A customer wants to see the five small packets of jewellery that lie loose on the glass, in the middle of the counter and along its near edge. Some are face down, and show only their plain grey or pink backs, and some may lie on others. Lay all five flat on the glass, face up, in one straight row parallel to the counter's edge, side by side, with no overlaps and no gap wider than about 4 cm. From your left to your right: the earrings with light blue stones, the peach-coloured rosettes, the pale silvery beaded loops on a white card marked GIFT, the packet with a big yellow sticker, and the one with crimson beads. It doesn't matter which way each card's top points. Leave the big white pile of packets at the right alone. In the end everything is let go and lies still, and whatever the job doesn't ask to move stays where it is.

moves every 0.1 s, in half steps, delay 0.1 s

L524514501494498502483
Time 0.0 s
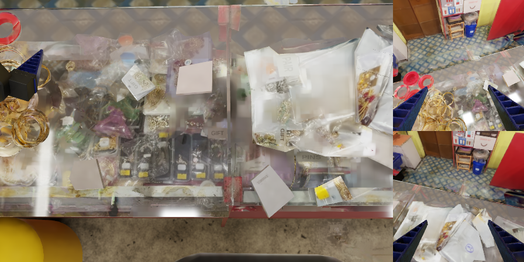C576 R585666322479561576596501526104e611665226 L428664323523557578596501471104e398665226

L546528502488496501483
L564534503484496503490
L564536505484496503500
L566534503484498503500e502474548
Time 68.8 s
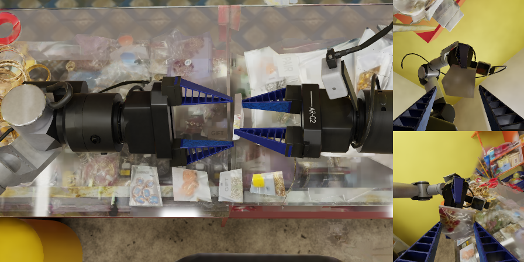C576 R511667295401506510512550586053e607668229 L509669293600498502497428569073e402660242

R545482478487518471490 L482504503519510525500
R549504474485518469490 L492498502521514527500
R549518474485516469490 L492498496521516527500
R547532474483516469490 L492500498523514527500
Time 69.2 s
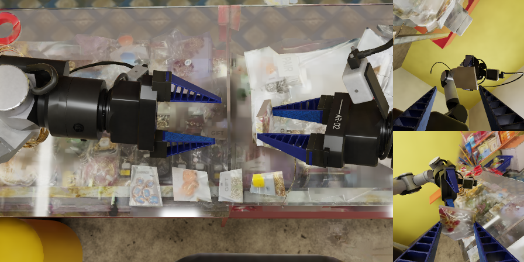C576 R521666291407529521534554577053e620653223 L505670294599515495515421559073e399652246

R543538478483518469490 L492500498523514527500
R539542478483518469490 L492500498521514527500
R537544478483516469490e519440487 L490498498521514527500
R535546478483516469490e512446497 L490498498523516525500
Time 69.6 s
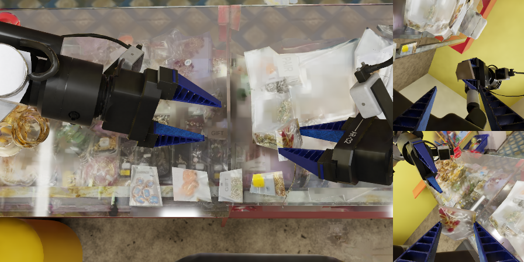C576 R530674287419552528556554563053e626638218 L503671294593535490536418544073e398642252

R533548480483516469490 L492500498523516525500
R529550481483516471490 L492500498521514527500
R527550481483516471490 L492498498521514527500
R525552481483516469490 L490498498523514527500
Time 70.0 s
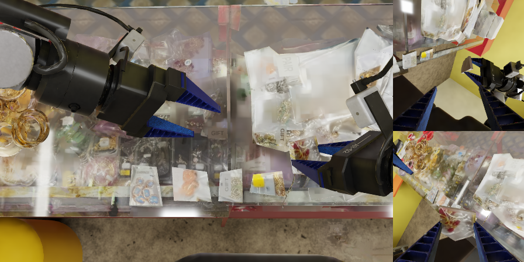C576 R538685284437572529575547547053e628628221 L501671294583554488555421527073e399634256

R523554483483516469490 L490500498523514527500
R519554483483514471490 L490498498521516527500e515474521
R517554485481514471490 L492498498521516527500e519476521
R515556489481516469490 L494496498523516525500
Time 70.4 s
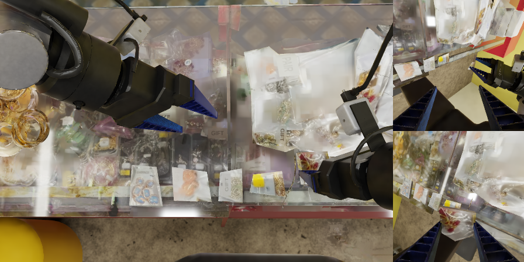C576 R544696280458587526589533531053e625630230 L498672294569572490572432509073e401627260

R514556493483516469490 L492498498523516525500
R512558493483516471490 L492498498521514527500
R510560492483518471490 L492498498521514527500
R508560494481518471490 L496498496513510515500
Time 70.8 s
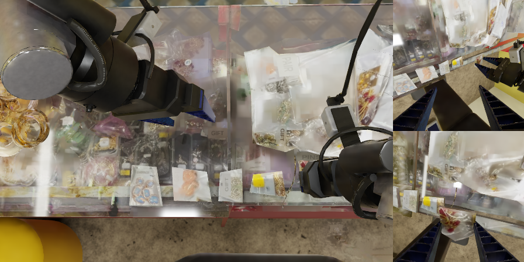C576 R547708278482597518598515516053e617642243 L496671294553585496584447491073e405621264

R506558496483516471490 L500500496504504504500
R504534500491508484490
R500524500496502494490e489492518
R502530502e497488512
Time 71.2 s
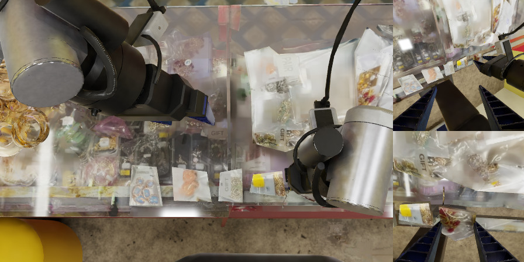C576 R548718277498600509600502506053e608649252 L495671294550587498586451487073e406619265

R504528500
R502522498
R500512500
R500504498
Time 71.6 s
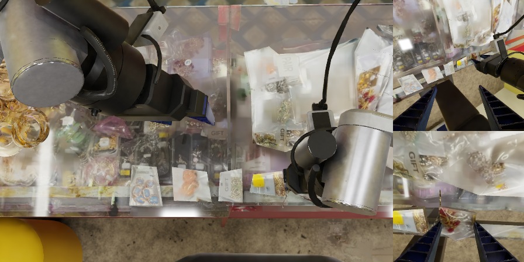C576 R548722278499600509600501506053e608648252 L495671294549587498586451487073e406619265

R500500500498500500514
R500500500498500500513
R500500502500502500509
hold
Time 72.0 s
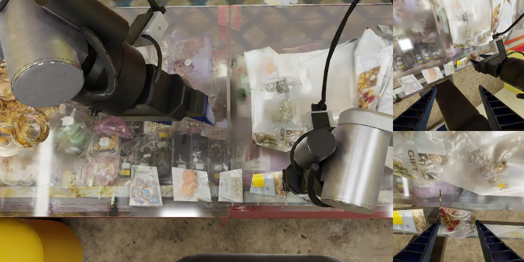C576 R548723277499600509600501505064e607648252 L495671294549587498586451487073e406619265

hold
hold
R500492500
R500484500
R500486502e501476512
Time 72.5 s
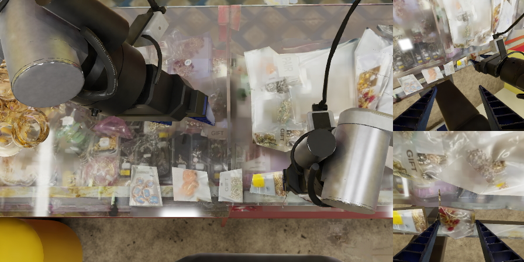C576 R548722277499600508600500505064e608648253 L495671294549587498586451487073e406619265

R498486502e501474514
R500486500
R498488500
R500488500
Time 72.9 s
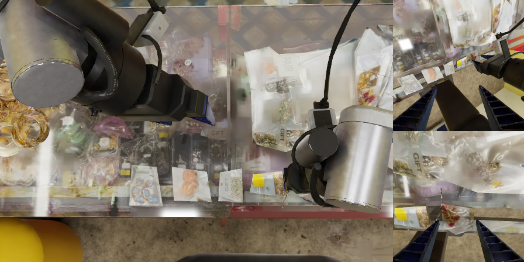C576 R548719277499600509600501505064e608644254 L495671294549587498586451487073e406619265

R500486502
R500486502e500478510
R498490502e500478510
R498496500
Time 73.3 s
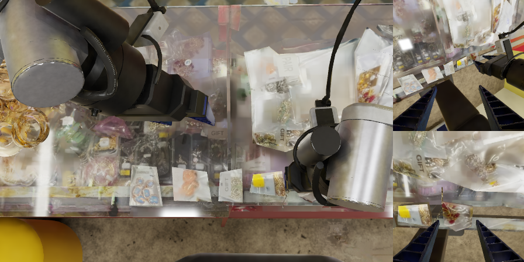C576 R548717278499600509600501505064e609642255 L495671294549587498586451487073e406619265

hold
hold
hold
R499476512502496500540
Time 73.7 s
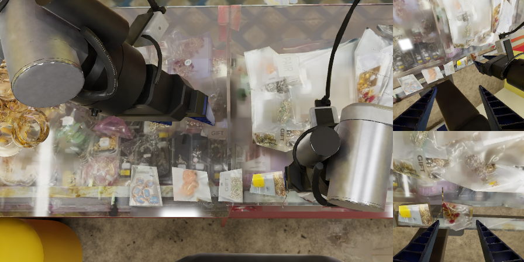C576 R548717278499600509600501505064e608641256 L495671294549587498586451487073e406619265

R501452524504492500540
R500428548508488500526
R499418560508486502507
R499420566508488502500
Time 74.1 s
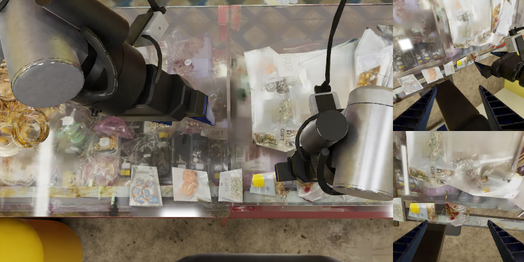C576 R548707283498599511599501512103e608635258 L495671294549587498586451487073e406619265

R501428562508490500500
R500458536504494500500e496464510
R499486514e500478504
hold
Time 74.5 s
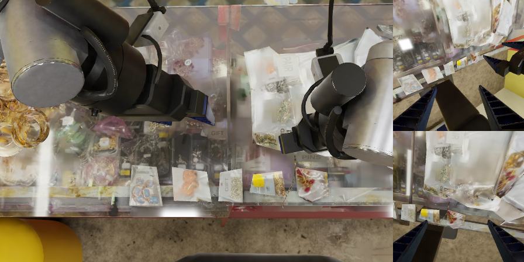C576 R548695292496599514598501519103e607628260 L495671294549587498586451487073e406619265

hold
hold
hold
hold
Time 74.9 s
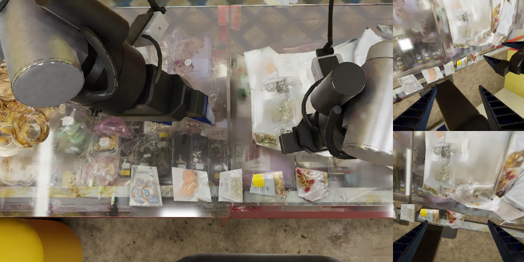C576 R548696292497599514598501519103e607628261 L495671294549587498586451487073e406619265

hold
hold
hold
hold
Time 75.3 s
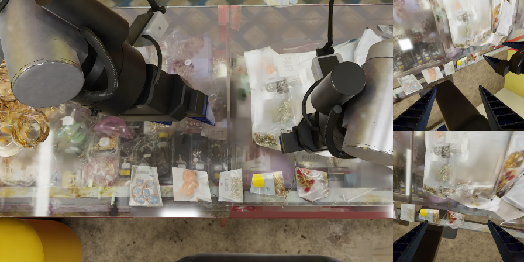C576 R548696292497599514598501519103e607628261 L495671294549587498586451487073e406619265

hold
hold
hold
hold
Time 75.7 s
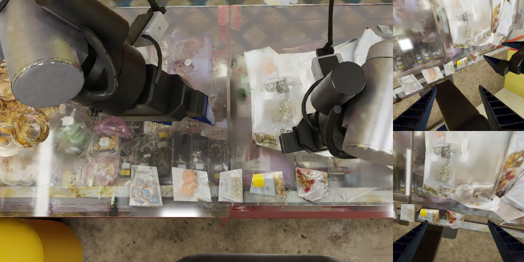C576 R548696292497599514598501519103e607628261 L495671294549587498586451487073e406619265

done
